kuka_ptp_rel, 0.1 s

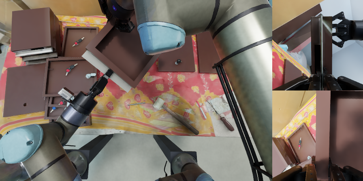R joints 104 -71 71 -113 -71 -126, 646 61 376, 28 40 -87, -50 -71 -49, 23. L joints 37 -108 129 -19 72 -61, 469 74 325, 82 -57 -2, -26 -42 87, 5. Camera 325 -34 730, 19 0 -98, 2 -100 0

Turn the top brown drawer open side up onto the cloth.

R: PTP_REL {A1 0.82, A2 1.70, A3 -3.28, A4 4.01, A5 -2.17, A6 -0.01}
R: GRIP(0.0)
L: PTP_REL {A1 -0.23, A2 -0.04, A3 -0.04, A4 0.07, A5 -0.12, A6 -3.03}
L: GRIP(0.0)
